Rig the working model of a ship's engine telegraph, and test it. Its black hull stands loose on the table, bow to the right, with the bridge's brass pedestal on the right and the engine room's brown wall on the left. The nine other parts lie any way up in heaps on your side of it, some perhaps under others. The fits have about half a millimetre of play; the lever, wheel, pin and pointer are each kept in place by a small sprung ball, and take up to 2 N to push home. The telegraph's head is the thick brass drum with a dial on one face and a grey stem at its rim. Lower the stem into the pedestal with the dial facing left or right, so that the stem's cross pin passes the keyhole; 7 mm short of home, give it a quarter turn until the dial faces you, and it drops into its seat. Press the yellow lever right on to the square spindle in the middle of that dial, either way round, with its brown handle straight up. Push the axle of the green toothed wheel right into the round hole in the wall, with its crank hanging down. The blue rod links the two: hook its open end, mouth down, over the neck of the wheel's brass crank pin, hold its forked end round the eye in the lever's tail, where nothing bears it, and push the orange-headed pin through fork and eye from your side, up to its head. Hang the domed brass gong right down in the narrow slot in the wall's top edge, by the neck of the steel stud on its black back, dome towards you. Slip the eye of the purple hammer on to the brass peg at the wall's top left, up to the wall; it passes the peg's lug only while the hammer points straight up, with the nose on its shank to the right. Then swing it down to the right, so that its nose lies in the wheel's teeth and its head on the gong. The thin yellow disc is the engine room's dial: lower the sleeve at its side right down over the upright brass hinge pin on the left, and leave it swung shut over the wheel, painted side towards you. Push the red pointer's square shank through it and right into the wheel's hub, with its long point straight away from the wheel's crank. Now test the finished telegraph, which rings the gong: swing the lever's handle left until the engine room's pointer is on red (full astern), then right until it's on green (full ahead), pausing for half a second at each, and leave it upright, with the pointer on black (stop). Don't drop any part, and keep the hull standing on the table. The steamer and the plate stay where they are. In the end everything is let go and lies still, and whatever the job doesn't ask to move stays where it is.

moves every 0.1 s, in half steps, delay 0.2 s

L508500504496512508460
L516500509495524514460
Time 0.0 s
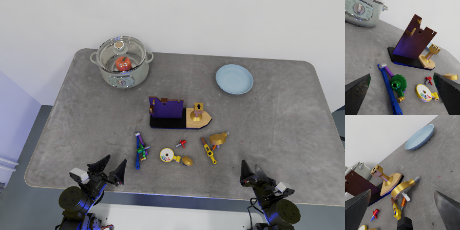C563 R574673290484522596575566498089 L452675294545520587581450469088

L523492511499534518460
L523486513503538520477
L519492513503538522490
L517496513501538522500
L515502511501538522500
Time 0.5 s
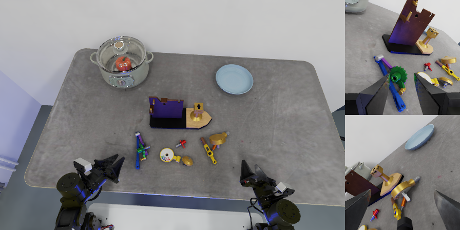C563 R574673290484522596575566498089 L455678297560535572578458454033

L513508511499538522500
L510512509497538522500
L508514510497538522500
L506518510497538520500
L505520510497538520500
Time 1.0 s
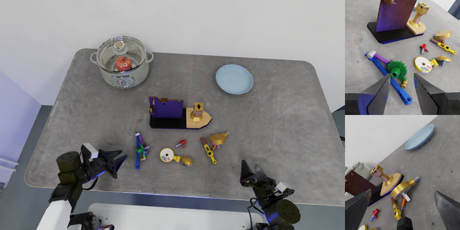C563 R574673290484522596575566498089 L457681300570548553570467437033

L503520510495538520500
L502522508495538520500
L504530508495532516500
L508534508497524512500
L508528508499518510500
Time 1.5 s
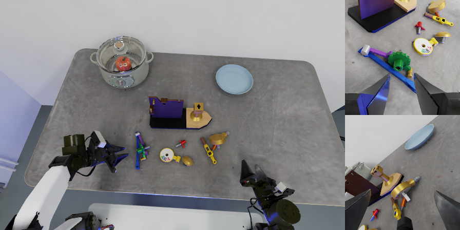C563 R574673290484522596575566498089 L457688303573562528554472421033

L506516508500514508500
L508510508500508504500
L512510505
L512508505
L512510505
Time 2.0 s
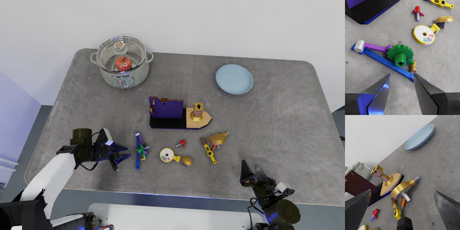C563 R574673290484522596575566498089 L459692304572566523549475417033

L514510503
L512510503
L508506504
L504502502
hold
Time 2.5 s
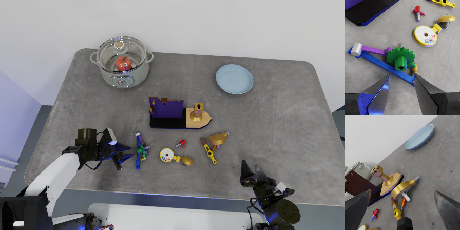C563 R574673290484522596575566498089 L461694305572566523549475417033

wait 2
L508506504
L520516509500502498500
L525518513
L514510509
L504502506
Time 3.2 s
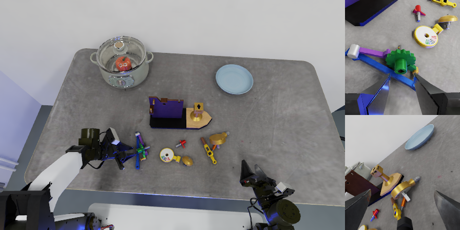C563 R574673290484522596575566498089 L465696306573565522548474416033

hold
hold
hold
L508508502
L516516505
L516516507
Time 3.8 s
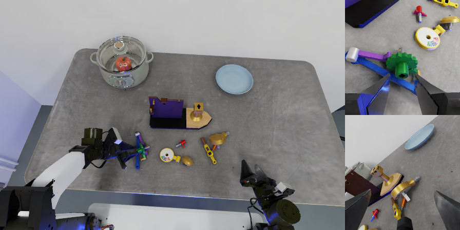C563 R574673290484522596575566498089 L466698307573565522548474416033

L514512507
L510508505
L508506506
L504504504
hold
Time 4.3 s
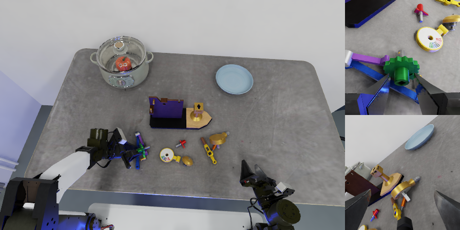C563 R574673290484522596575566498089 L469700308573565522548475416033

L502500500500500500468
L500500500500500500468
L500500500500500500482
L500500500500500500482
L500500500500500500482
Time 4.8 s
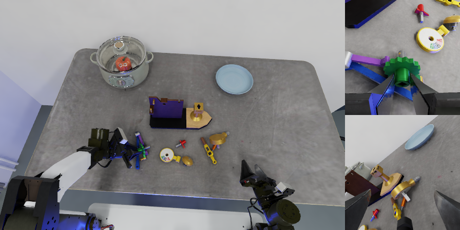C563 R574673290484522596575566498089 L469700308572565522549475416020

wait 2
L500496500
L500492500
L500484500
L502474500
L502460502
L502454502
L502448502
L502446500
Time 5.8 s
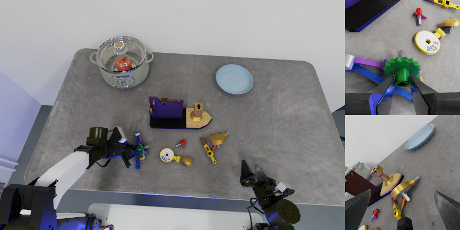C563 R574673290484522596575566498089 L469693308572566522549475417020

L502452500
L502460498
L502474500
L502486500
L504490502
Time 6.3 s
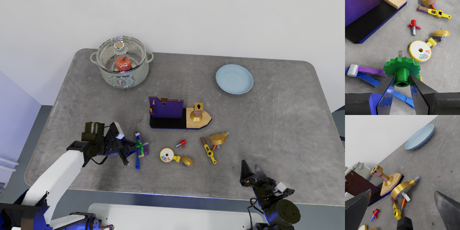C563 R574673290484522596575566498089 L468686308572566522549474417020

L504490502
L502492502
L502492502
L504492502
L502494502
L502496500
hold
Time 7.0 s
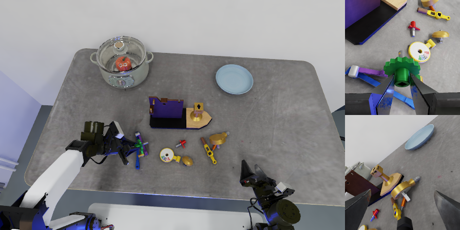C563 R574673290484522596575566498089 L468685308572566522549475417020

hold
hold
hold
R491490516508490496500 L513492513508490508490
R482478533514482491500 L523486527517482515490
R470466546521474487500 L526486539521474523490
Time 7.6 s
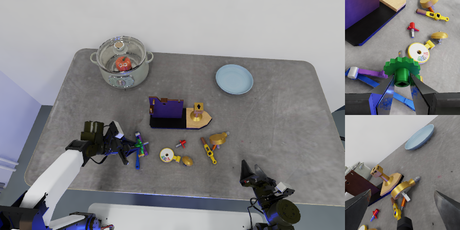C563 R573673292481521596575566501089 L471683309571566526551478417020

R466458550527470485500 L522490543521468527490
R462458550531468482500 L520490541521466527490
R460458548533468482500 L518488541523466527490
R458458548533468482500 L516484543525466525490
R456460546533468484500 L516480545527466525490
